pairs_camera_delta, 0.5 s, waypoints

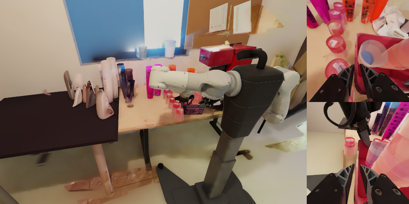R 375 27 1219, -85 43 31, -5 -64 76, 15. L 244 7 1252, 7 40 91, 99 -13 -2, 15. Camera 788, 0 -84 -54

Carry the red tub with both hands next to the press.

R: position x=+5 y=-42 z=-37 rotation rx=+0.4 ry=+0.2 rz=+0.2 grip=+1 | L: position x=-7 y=-41 z=-37 rotation rx=+0.0 ry=+0.1 rz=+0.1 grip=+1
